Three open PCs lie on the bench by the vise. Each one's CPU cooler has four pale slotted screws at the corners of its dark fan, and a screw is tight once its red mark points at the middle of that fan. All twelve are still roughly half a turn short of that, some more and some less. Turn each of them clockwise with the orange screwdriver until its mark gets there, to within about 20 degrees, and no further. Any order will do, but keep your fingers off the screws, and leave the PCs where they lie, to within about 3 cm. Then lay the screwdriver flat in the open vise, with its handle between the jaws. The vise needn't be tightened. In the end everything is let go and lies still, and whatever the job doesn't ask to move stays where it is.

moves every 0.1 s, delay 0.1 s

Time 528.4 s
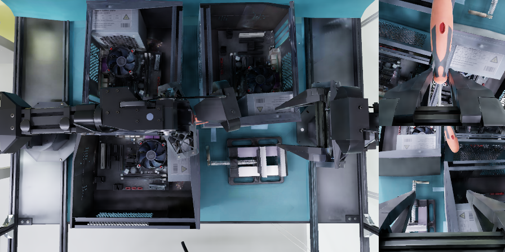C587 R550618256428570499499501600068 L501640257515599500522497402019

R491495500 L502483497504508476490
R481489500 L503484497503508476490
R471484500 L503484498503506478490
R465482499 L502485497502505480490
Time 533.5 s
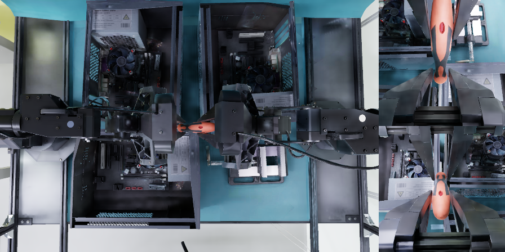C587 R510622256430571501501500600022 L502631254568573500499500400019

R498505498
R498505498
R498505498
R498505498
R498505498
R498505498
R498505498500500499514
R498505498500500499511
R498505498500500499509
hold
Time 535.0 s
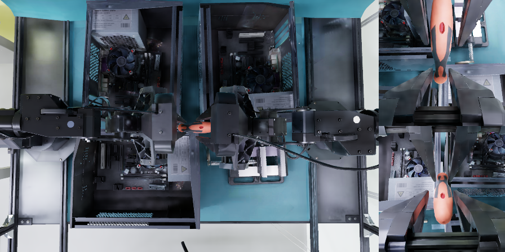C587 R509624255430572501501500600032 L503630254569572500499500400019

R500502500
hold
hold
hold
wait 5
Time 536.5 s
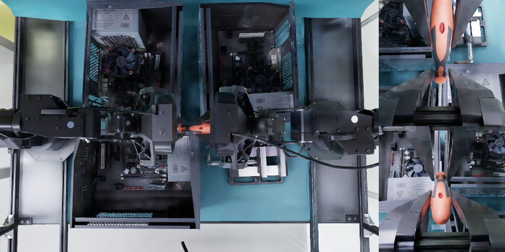C587 R509624256430572501501500600021 L503630254569573499499500400019

R500500502500500500480
hold
hold
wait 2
L500501500500500500524
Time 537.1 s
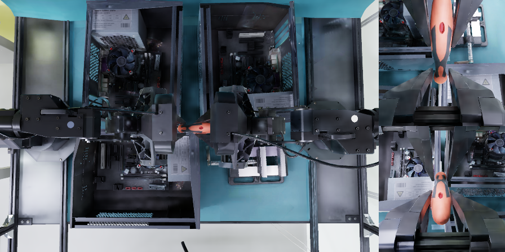C587 R509624256430572500501500600021 L503630254569573499499500400019

L500499500500500500524
L500500500500500500519
hold
hold
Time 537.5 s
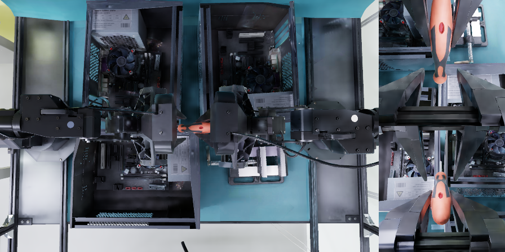C587 R509624256430572501501500600021 L503630254569573499499500400041

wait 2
L493494500
L486486500
L475478500
L469474500
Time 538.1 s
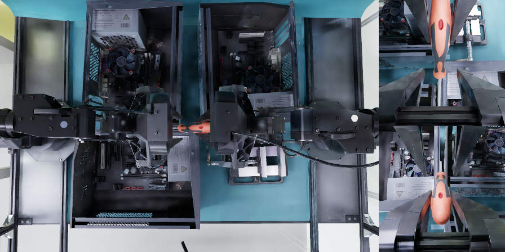C587 R509624256430572501501500600021 L499627254569573499499500400041

L470476500
R500498502500500498490 L467486501
R500496504499501495490 L463493501
R499492505499501494490 L458499501
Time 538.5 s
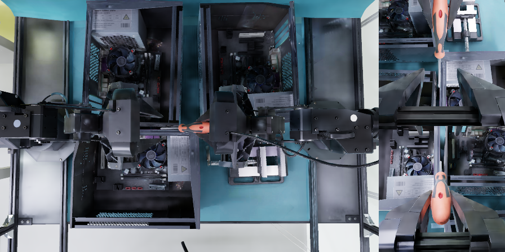C587 R510625256433574501501500600021 L487618254570571499499500400041

R499492503499500496490 L470503500
R499490505499501494490 L470506500
R499487507499502490490 L466508500
R499486509498502488490 L460507500
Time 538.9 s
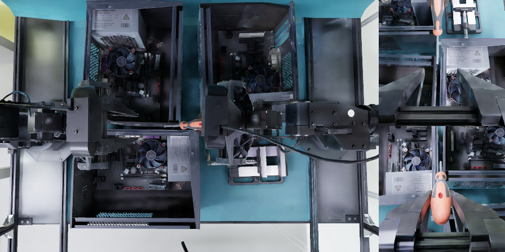C587 R510623258441580501503501600021 L475617254571571500499500400041

R500489508499502491490 L472508499
R499487509499502488490 L475509500
R498485512498503484490 L473510500500500503500
R498485516498504480490 L481509500500500503500
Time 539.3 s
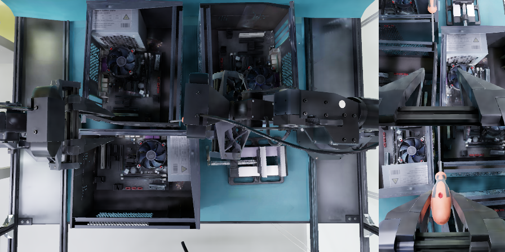C587 R509620262455589500506503600021 L464616254571570500499500400041

R498486517498504479490 L492510500500500503500
R510488521498507480490 L500511500500500504500
R522489527499509482490 L502511500500500504500
R520490521500507489490 L502510500500500504500
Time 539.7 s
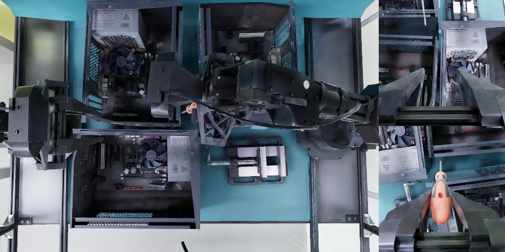C587 R511617269480598500513502599021 L461616254571570500499500400041

R522493523500508491490 L502509499500500503500
R526494524499509491490 L502508499
R530494528498510490490 L502506499
R522494522499507494490 L501504499
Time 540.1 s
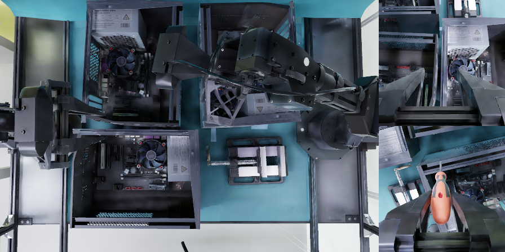C587 R518616276491600501521501598021 L461618254570572500500500400041

R523496520499507496490 L501501499
R527495520499507497490
R535493523499508497490
R528490518500506499490
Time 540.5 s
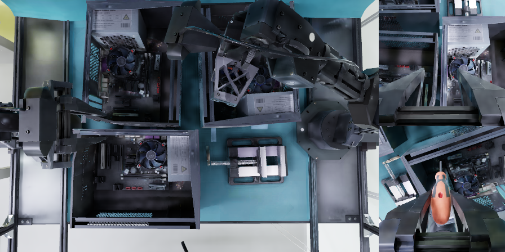C587 R526617286499600500532501595021 L462619254569572500500500400041

R529491515501505500490
R533494515501505501490
R539492520501506502490
R529492516501505502490
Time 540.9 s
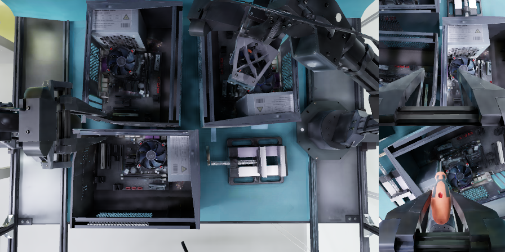C587 R534617291499600500537501593021 L462618254569572500500500400041

R529494515500506501490
R531496515500505501490
R537495519500507501490
R528495514501505501490
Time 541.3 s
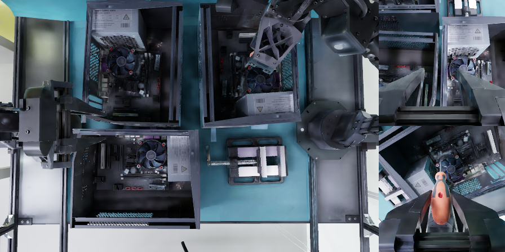C587 R545616300499600500546501589021 L462618254569572500500500400041

R524505512501505501490
R524516512500505501490
R525519514501506501490
R518522509501507501490
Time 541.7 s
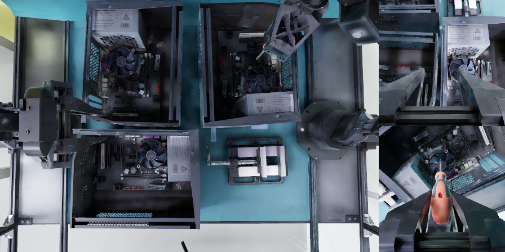C587 R553621305499600500552501585021 L462618254569572500500500400041

R508524502500506501490
R503522498500504500490
R502519498500504500490
R503514498501504501490
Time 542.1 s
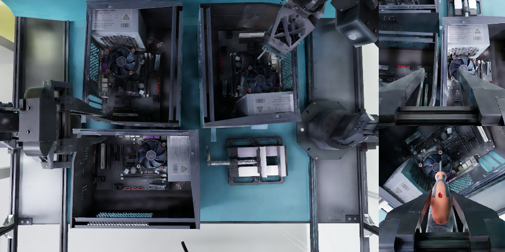C587 R555629306499600500556501583021 L462618254569572500500500400041

R502510497501503501490
R502507497
R502506498
R502505498501502500490
